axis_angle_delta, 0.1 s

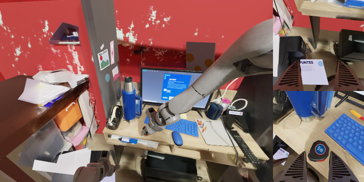R 536 -40 25, 40 20 -90, 44 -90 0, 76. L 421 219 -203, 47 -1 -88, -2 -100 0, 119. Base. Camera 48 25 657, 85 1 -53, 1 -100 -1

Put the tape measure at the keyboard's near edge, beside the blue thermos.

right position: -0.3 0.0 -0.1; rotation: -0.30 0.79 0.54 0.3; gripper: 7.8
left position: 0.0 0.0 0.0
base: 0.0 0.0 0.0
